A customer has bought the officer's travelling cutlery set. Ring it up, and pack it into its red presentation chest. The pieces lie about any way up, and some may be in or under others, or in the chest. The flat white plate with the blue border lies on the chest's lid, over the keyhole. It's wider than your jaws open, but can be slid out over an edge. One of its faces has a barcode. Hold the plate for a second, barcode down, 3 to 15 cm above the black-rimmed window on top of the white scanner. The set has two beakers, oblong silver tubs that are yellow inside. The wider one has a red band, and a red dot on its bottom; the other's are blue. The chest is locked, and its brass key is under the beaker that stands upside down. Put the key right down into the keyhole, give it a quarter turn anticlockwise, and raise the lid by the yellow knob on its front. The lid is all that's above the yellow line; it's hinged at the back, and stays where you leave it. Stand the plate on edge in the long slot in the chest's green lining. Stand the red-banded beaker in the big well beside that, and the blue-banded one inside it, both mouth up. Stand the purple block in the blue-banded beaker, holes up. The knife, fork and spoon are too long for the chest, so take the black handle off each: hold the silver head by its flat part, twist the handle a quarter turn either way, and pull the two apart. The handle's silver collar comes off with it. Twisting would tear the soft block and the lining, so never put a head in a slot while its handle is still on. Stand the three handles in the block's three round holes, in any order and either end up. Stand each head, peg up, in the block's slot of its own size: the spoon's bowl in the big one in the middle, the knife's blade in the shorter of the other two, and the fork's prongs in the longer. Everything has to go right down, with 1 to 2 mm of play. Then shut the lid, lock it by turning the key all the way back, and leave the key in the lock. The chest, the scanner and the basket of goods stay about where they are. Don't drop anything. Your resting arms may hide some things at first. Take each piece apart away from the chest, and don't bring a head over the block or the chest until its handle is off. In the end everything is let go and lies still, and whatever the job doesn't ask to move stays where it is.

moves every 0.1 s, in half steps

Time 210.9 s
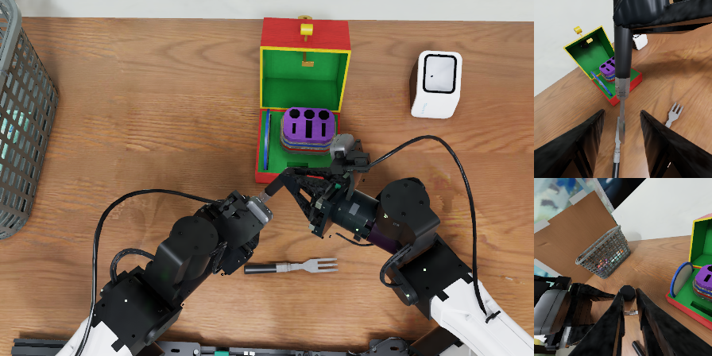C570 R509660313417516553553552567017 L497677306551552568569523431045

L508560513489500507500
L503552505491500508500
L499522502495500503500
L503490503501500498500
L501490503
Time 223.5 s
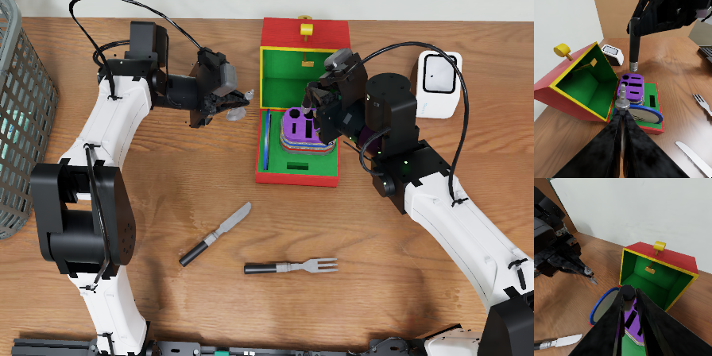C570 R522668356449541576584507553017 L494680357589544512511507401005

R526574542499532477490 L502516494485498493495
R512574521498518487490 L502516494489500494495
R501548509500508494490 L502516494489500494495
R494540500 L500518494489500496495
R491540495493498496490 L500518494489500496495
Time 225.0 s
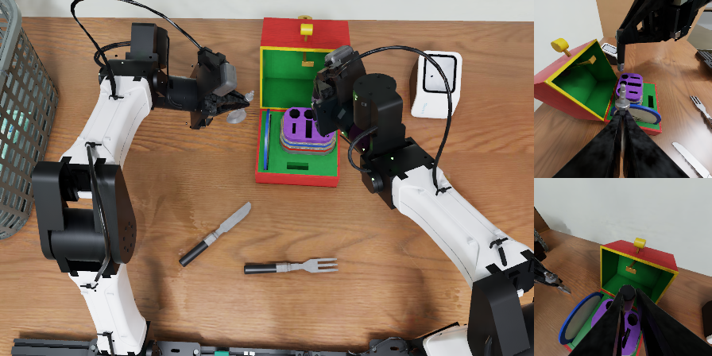C570 R525672362462540583591498542017 L494681357589543511511503401005

R488540492492496499490 L501508496495502496495
R488540492492496497490 L501508496495500496495
R488540492492496497490 L501508498495502496495
R488540492492496497490 L501508496495502496495
R488540492492496499490 L501508496495502496495
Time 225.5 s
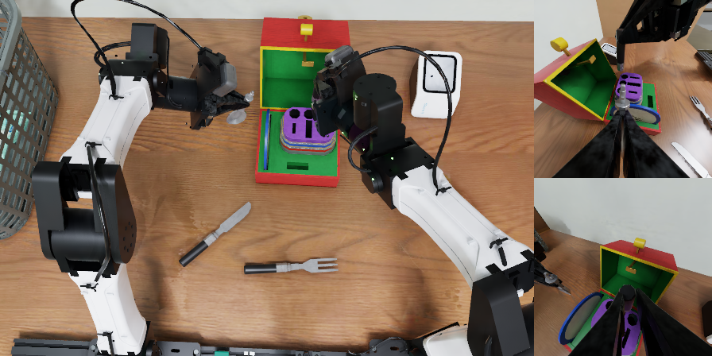C570 R525672362462541583591498542017 L494681357589543511511502401005

R488540492492496499490 L501508498
R488534492494496500490 L501508498
R491530491494496498490 L501508498
R491530491494496498490 L501508498
R491530491494496498490 L501508498
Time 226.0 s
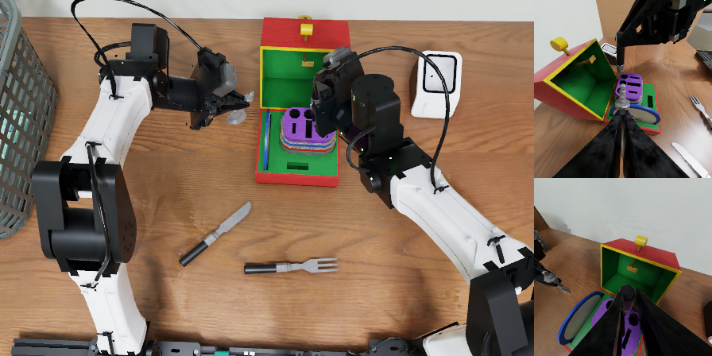C570 R525673362462541583590498543017 L494682357590543511511502401005

R491530491494496500490 L501506498
R491530491494496500490
R492530491494496500490
R492530491494496500490
R492530491494496498490
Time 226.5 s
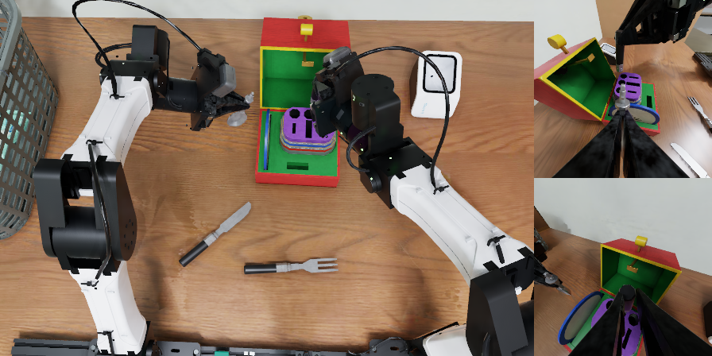C570 R525673362462541583590498543017 L494682357590542510511500401005

R485544487490496499490
R482556485485494499490
R480564485483494501490
R482564484483494501490
R485554482485496501490
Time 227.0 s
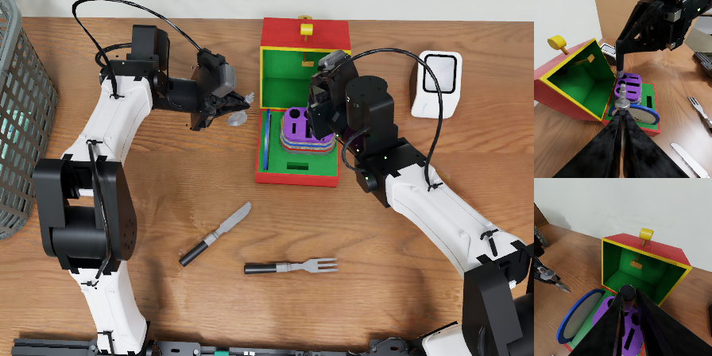C570 R523677362461544581590499544017 L494682357590542510511500401005

R489532488491498503490
R493514496495498503490
R495514496
R493514496
R494514494
R493514496
R493514496
R493514496
R493514496
R493514496
R495514496
R495514496
R495512496
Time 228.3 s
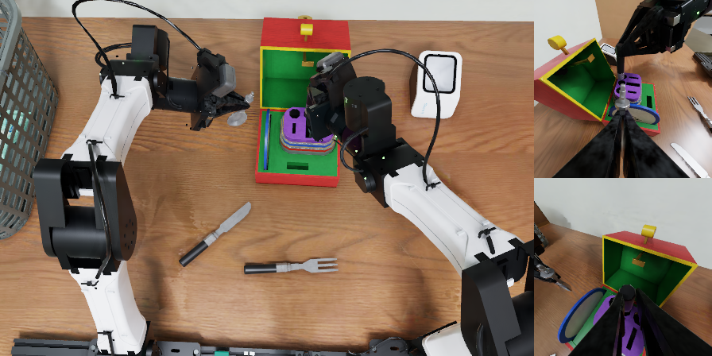C570 R523678362461545580590500544017 L494682357590542510511500401005

R497508495
R497506495
R499506496
R499506496
R499506497
R499506497
R499506496
R499506496
R499504496
R499506496
R499504496
R499506496
R499506496
R499504496
R500508494
R501512492496500499490
R501518492494500498490
R500522494492500497490
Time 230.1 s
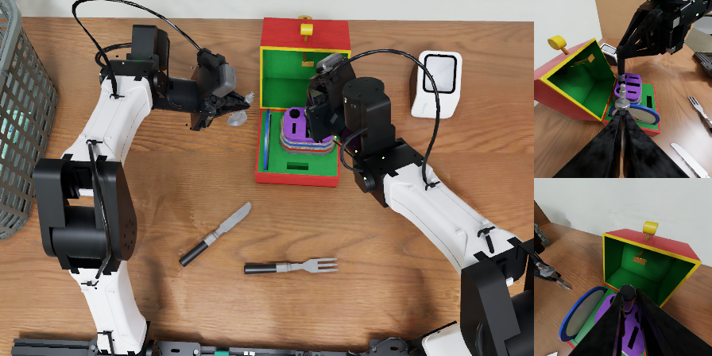C570 R522679361460546579590501544017 L494682357590542510511500401005

R499524496494500498490
R499526497494500498490
R499524497
R499522497496500499490
R499522497
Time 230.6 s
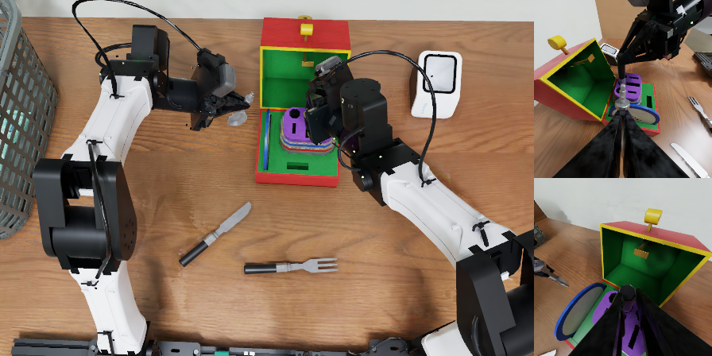C570 R522682362461549578590502544017 L494682357590542510511500401005

R498520499496500499490
R498522499
R498522499
R498522499496500499490
R498518499
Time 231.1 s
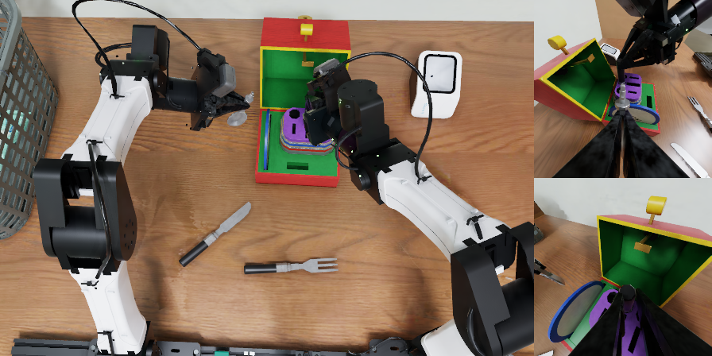C570 R522686362461551577590502544017 L494682357590542510511500401005

R499520497
R499520496502498501490
R501522492
R501522492
R503524492502498501490
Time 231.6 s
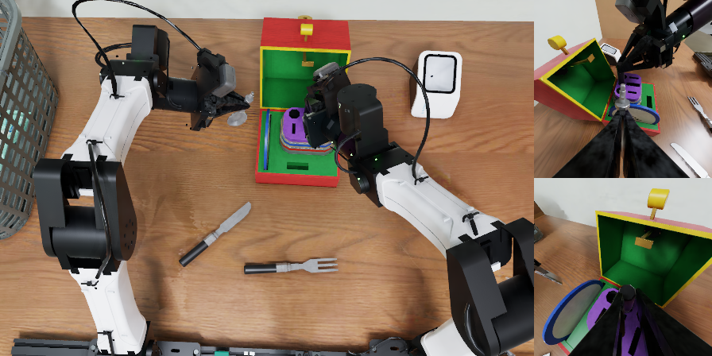C570 R522687362461549578590502544017 L494682357590542510511500401005

R503526491504498501490
R505530491
R505530491503498499490
R507528492
R507526492503498499490
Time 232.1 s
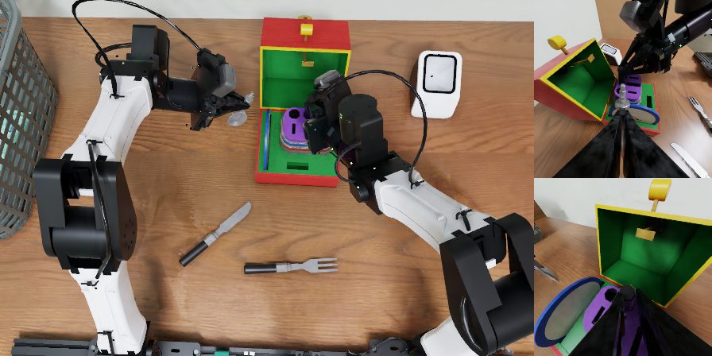C570 R522690361460546579590502544017 L494682357590542510511500401005

R506528494
R504530493
R504528493
R503526492
R498526493
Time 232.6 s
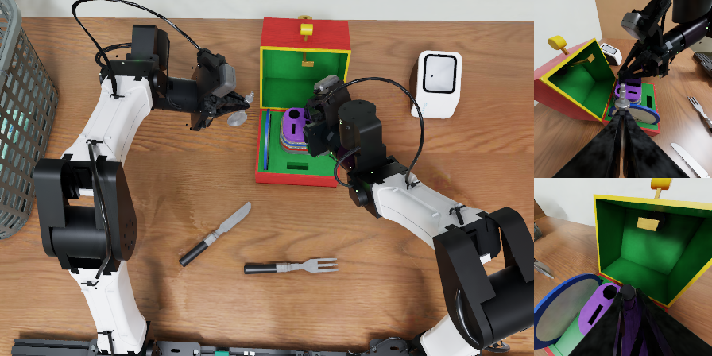C570 R522694361460545580590502544017 L494682357590542510511500401005

R498526493
R503528492
R503528492
R503532492
R500526494
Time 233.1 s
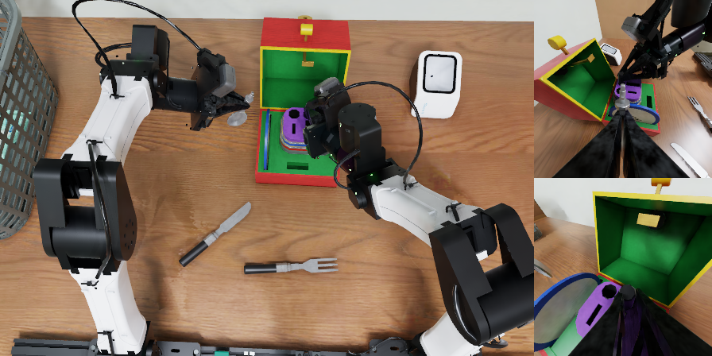C570 R522694361459544580590502544017 L494682357590542510511500401005

R500500500500500500490
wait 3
R500500500500500500514
R500500500500500500513
R500500500500500500511
hold
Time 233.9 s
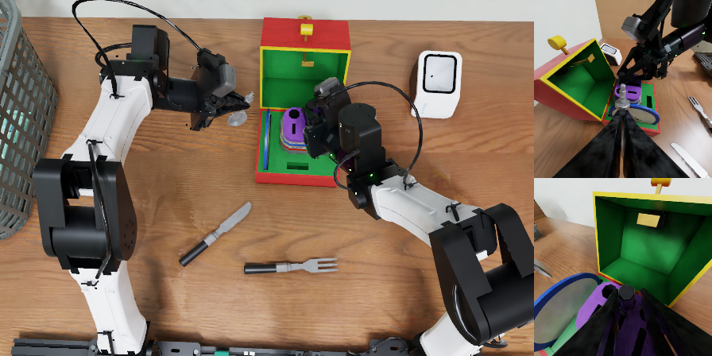C570 R522694361459544580590502544028 L494682357590542510511500401005

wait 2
R508482482 L504496499503494503495
R518464464 L511494499505488504495
R539458441499478497500 L522486492507472511495
R553450431501456496500 L530470485507460517495
R558474433501434490500 L546450482509444522495
